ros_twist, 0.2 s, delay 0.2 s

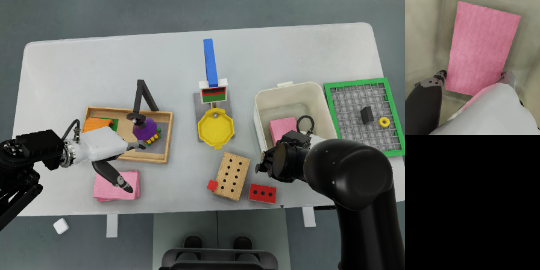R 370 -219 -23, -3 11 -99, 40 -91 -11, 76, tips 50 75 228, 58 172 219, 11 109 168, -6 123 161, -22 138 155. L 298 211 133, -34 -35 -87, 94 -16 -30, 91, tips -66 62 229, -74 177 215, -16 105 170, 1 120 164, 17 134 159. Camera 160 -10 869, 29 5 -96, 1 -100 -5

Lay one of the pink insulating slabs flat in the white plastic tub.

right_twist: {linear: {x: 0.002, y: 0.000, z: -0.019}, angular: {x: 0.00, y: 0.00, z: 0.00}}
right_gripper: {position: 0.058}
right_thumb: {thumb_x: -0.005, thumb_y: -0.001, thumb_z: 0.000}
right_index: {index_x: 0.000, index_y: 0.000, index_z: 0.000}
right_middle: {middle_x: 0.000, middle_y: 0.000, middle_z: 0.000}
right_ring: {ring_x: 0.000, ring_y: 0.000, ring_z: 0.000}
right_little: {little_x: 0.000, little_y: 0.000, little_z: 0.000}
left_twist: {linear: {x: 0.000, y: 0.000, z: 0.000}, angular: {x: 0.00, y: 0.00, z: 0.00}}
left_gripper: {position: 0.094}
left_thumb: {thumb_x: 0.000, thumb_y: 0.000, thumb_z: 0.000}
left_index: {index_x: 0.000, index_y: 0.000, index_z: 0.000}
left_middle: {middle_x: 0.000, middle_y: 0.000, middle_z: 0.000}
left_ring: {ring_x: 0.000, ring_y: 0.000, ring_z: 0.000}
left_little: {little_x: 0.000, little_y: 0.000, little_z: 0.000}
